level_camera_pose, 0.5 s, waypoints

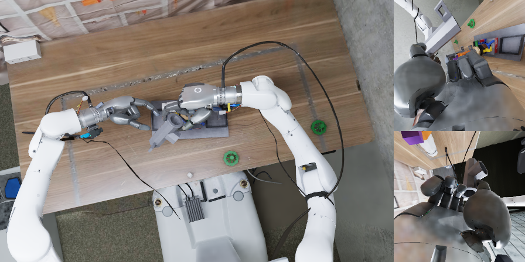R -72 1006 192, -60 63 -50, 77 26 -59, 37, tips -51 -136 240, -50 -186 240, -11 -127 172, 11 -127 167, 23 -134 139. L -145 1024 197, 78 27 -57, 32 61 73, 58, tips -80 131 220, -79 203 222, -32 148 127, -13 151 125, 2 166 111. Camera 1384, 0 99 16, 100 0 0
R482752298440563450577526441037t500500500i500500500m500500500r500500500l500500500 L464756299578527443532561573058t500500500i500500500m500500500r500500500l500500500

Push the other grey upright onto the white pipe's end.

R481752298440563450577526441000 L473759294578527444532560573060
